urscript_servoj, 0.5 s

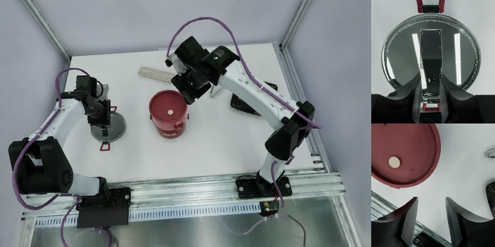R joints 41 100 105 -68 -1 0, 288 -47 245, 35 31 -88, 67 -75 0, 44. L joints -1 83 57 -46 1 0, 281 299 100, 32 -2 -95, -3 -100 2, 24. Camera -151 -8 888, 46 -2 -89, -7 -100 -2
servoj([0.7180, 1.7466, 1.8401, -1.1861, -0.0136, -0.0032]) # right
rq_move(132) # right
servoj([-0.0243, 1.4511, 0.9989, -0.8029, 0.0124, -0.0003]) # left
rq_move(188) # left

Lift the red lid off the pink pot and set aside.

servoj([0.8590, 2.0701, 2.2244, -1.3503, -0.0144, -0.0061]) # right
rq_move(131) # right
servoj([-0.0170, 1.5383, 0.7939, -0.4110, 0.0010, 0.0044]) # left
rq_move(255) # left
